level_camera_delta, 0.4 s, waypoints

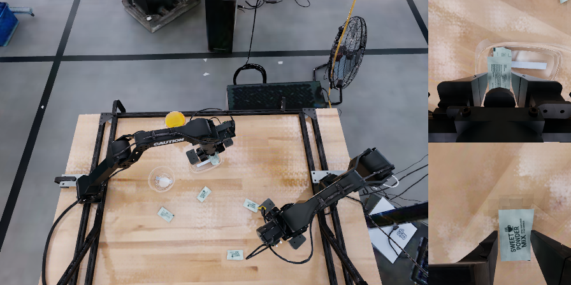R 225 959 87, 1 100 1, -63 0 77, 33. L -16 936 360, 13 99 6, -89 14 -43, 31. Camera 996, -1 91 40, 100 1 0

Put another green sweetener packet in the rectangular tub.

R500500500500500500495 L502521502500500500497
